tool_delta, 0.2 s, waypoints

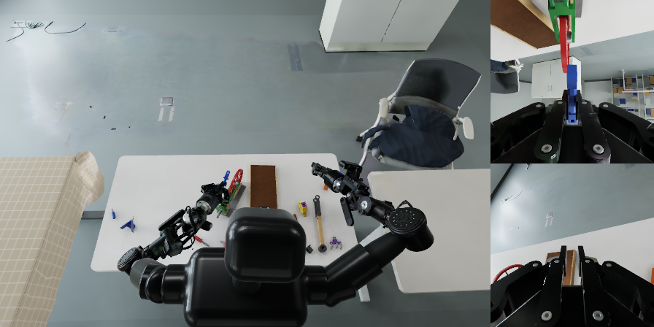R 317 985 628, -32 50 81, 90 43 9, 17. L -76 1050 568, 38 42 82, -91 0 43, 10. Camera 1267, 1 84 54, 100 -2 0

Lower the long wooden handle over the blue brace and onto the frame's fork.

R499501500500499500499 L562484499500501502490
